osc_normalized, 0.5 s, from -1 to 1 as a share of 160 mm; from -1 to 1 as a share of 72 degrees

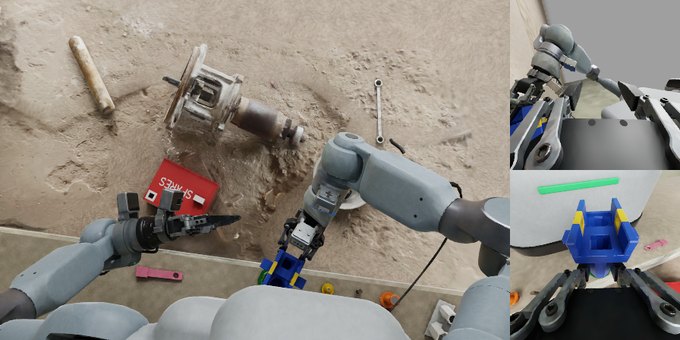R 166 -13 242, -76 29 -58, 34 94 3, 34. L 234 112 450, 23 -88 42, -17 38 91, 65. Camera 100 44 1551, 21 3 -98, 14 -99 0

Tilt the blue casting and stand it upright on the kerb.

[-0.014, 0.006, -0.010, -0.001, 0.001, -0.003, 1.00, -0.001, 0.003, 0.002, 0.000, 0.000, 0.000, -0.30]
